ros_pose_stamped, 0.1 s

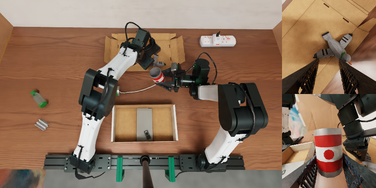R 367 -61 131, 9 99 -8, 99 -10 -7, 52. L 507 -14 48, 31 -35 -88, -77 -64 -2, 52. Camera 65 30 790, 32 -1 -95, 0 -100 1
right_pose: {position: {x: 0.3668, y: -0.0614, z: 0.1306}, orientation: {x: -0.560, y: -0.476, z: -0.485, w: 0.474}}
right_gripper: {position: 0.0524}
left_pose: {position: {x: 0.5072, y: -0.0143, z: 0.0476}, orientation: {x: 0.879, y: -0.412, z: 0.221, w: 0.095}}
left_gripper: {position: 0.0516}

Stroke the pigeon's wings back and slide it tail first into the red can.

right_pose: {position: {x: 0.3669, y: -0.0614, z: 0.1307}, orientation: {x: -0.560, y: -0.476, z: -0.485, w: 0.474}}
right_gripper: {position: 0.0402}
left_pose: {position: {x: 0.5031, y: -0.0153, z: 0.0623}, orientation: {x: 0.881, y: -0.403, z: 0.229, w: 0.096}}
left_gripper: {position: 0.0506}
